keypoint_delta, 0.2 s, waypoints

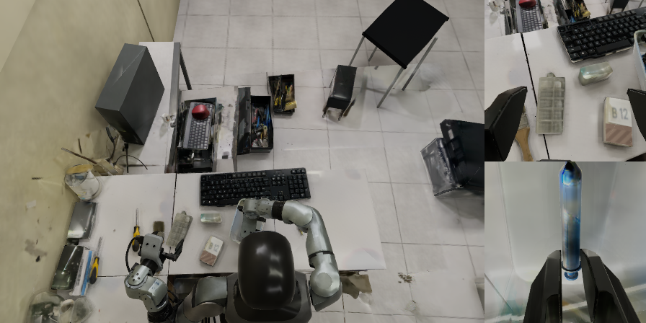R 15 1077 238, -1 100 0, -97 -1 23, 13. L -242 886 136, 26 57 77, 95 -4 -30, 82. Camera 1096, -2 91 40, 100 2 0

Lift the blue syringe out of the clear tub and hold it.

R501486499491500501517501495 L500500500
